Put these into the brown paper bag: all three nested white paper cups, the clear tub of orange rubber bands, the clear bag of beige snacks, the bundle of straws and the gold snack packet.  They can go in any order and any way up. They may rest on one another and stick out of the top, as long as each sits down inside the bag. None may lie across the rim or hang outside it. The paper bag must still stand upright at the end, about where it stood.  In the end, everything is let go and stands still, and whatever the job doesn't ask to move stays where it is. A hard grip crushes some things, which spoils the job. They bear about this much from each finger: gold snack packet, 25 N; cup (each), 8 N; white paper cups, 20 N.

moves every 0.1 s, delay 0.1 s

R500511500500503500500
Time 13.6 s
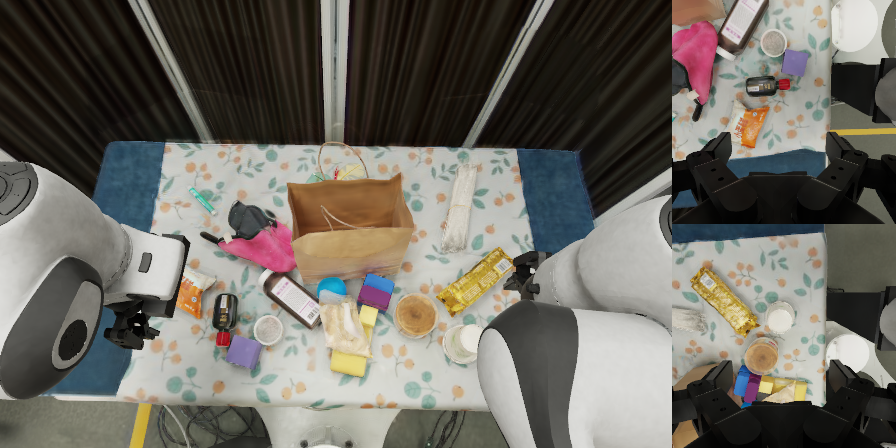C568 R558648274498600501492501400085e547564155 L432652283498600498491498400085e422564167

R501522500500507500500
R502537501500520500485
R502543502500532499485
R502547502500538499488
R501548502500541499500
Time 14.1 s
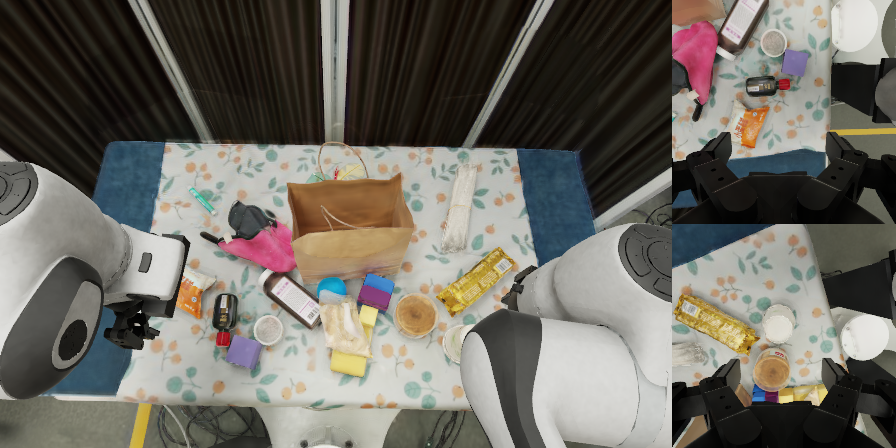C568 R558663273498600501456500410071e544562161 L432652283498600498491498400085e422564167

R502547502499542499500
R502547502499543499500
R501543503500535499500
R500539502500528499500
R499529501500517500500
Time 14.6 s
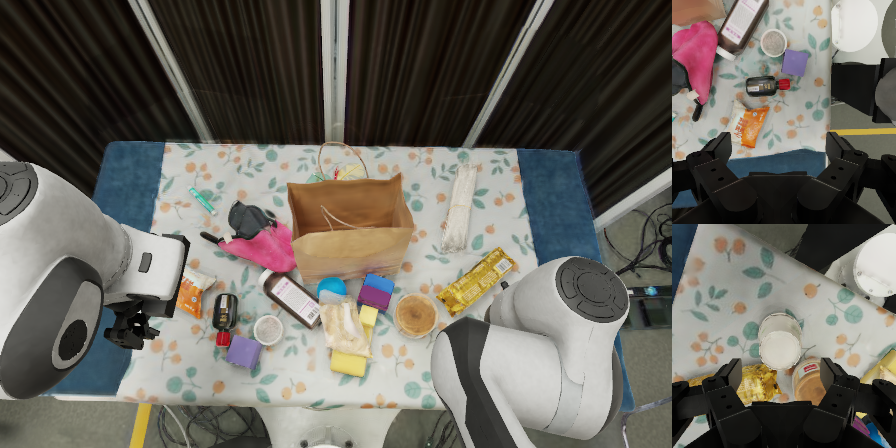C568 R559687274500600500407500463070e541558177 L432652283498600498491498400085e422564167

R499522501500507500500
R501510501
R500503501
hold
hold
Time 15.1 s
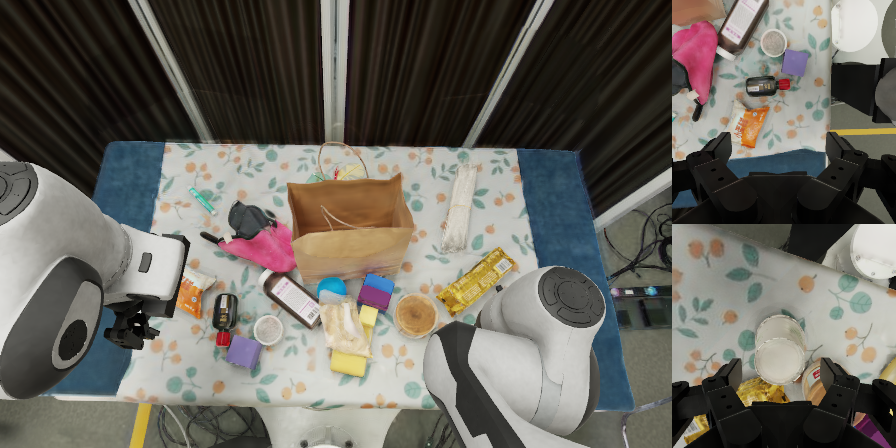C568 R559695274500600500404500473070e542557187 L432652283498600498491498400085e422564167

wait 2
R501503500
R501506500
R501507501
R500508502
R501507502
R501506501
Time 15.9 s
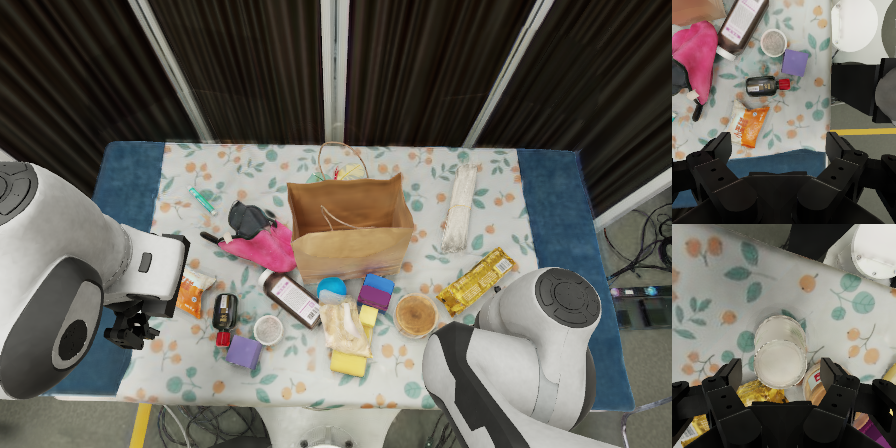C568 R559697274500600500404500473070e543556189 L432652283498600498491498400085e422564167

R501506501500500500485
R500506501500500500485
R500507501500500500489
R501507501
R501507501
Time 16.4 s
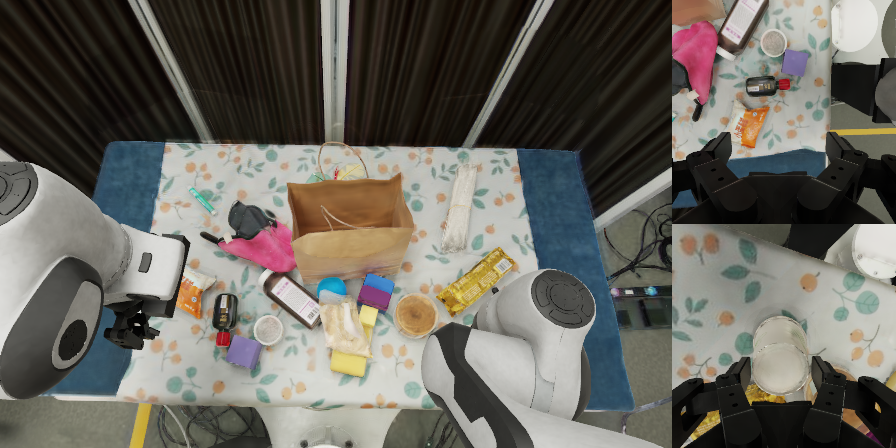C568 R559700274500600500404500473055e544556193 L432652283498600498491498400085e422564167

R500507501
R500506501
R500504500
R501503500
R500503500
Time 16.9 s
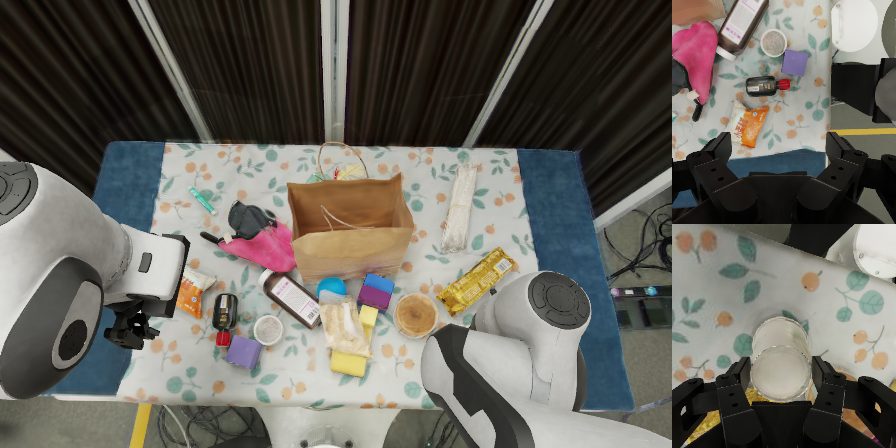C568 R559702274500600500404500473055e545556196 L432652283498600498491498400085e422564167

R500504501
R500504501
R501503501
R501503500
R500504500
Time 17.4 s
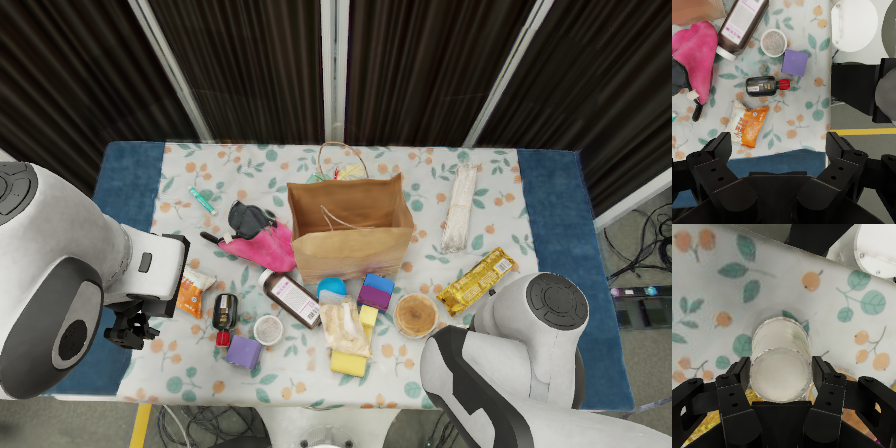C568 R559703274500600500404500473055e546556197 L432652283498600498491498400085e422564167

R500504500
R500505500
R500500500
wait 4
R500488500
R500475500
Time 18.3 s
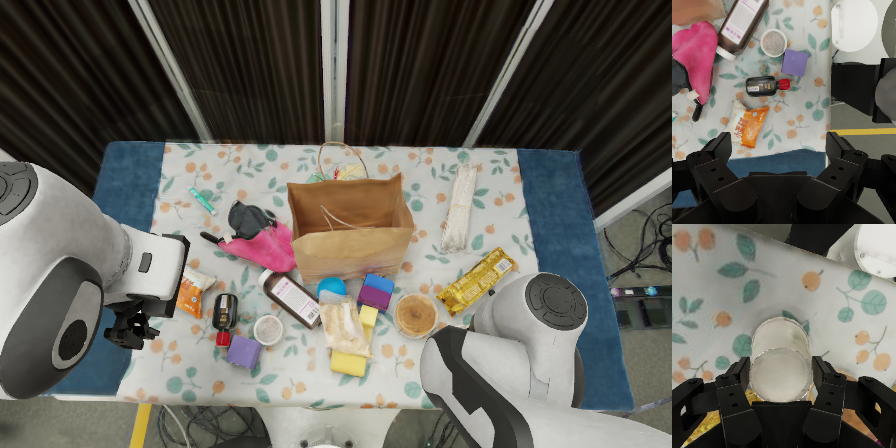C568 R559703274500600500404500473055e545557195 L432652283498600498491498400085e422564167

R499456500
R498449499
R496440502500501501500
R494435505499501502500
R486434511499502503500
